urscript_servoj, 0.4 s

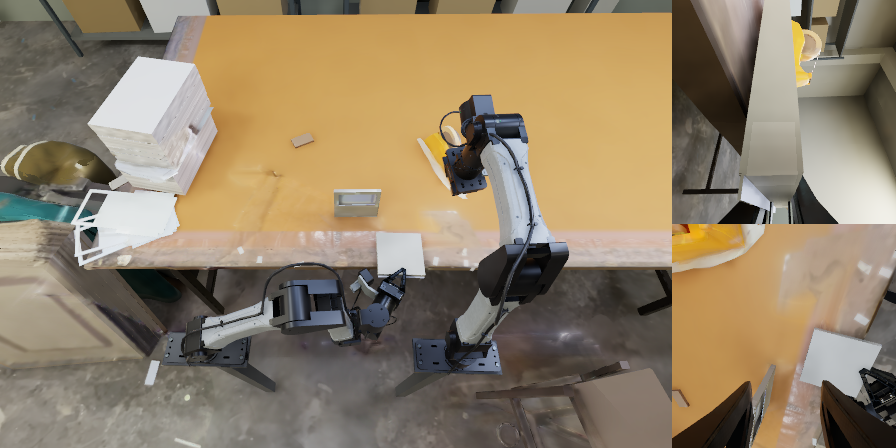R joints 4 99 108 -85 0 82, 352 -286 244, 24 1 -97, -95 -20 -24, 45. L joints -81 150 69 79 -51 -90, 212 -187 11, 87 -50 -3, 1 -4 100, 14. Camera -166 -25 950, 49 2 -87, 3 -100 -1
servoj([0.0750, 1.7265, 1.8883, -1.4857, 0.0025, 1.4345]) # right
rq_move(137) # right
servoj([-1.4105, 2.6216, 1.2028, 1.3736, -0.8907, -1.5697]) # left
rq_move(218) # left

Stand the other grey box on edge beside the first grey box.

servoj([-1.4077, 1.9615, 0.8861, 0.7330, -0.8273, -1.7362]) # left
rq_move(227) # left
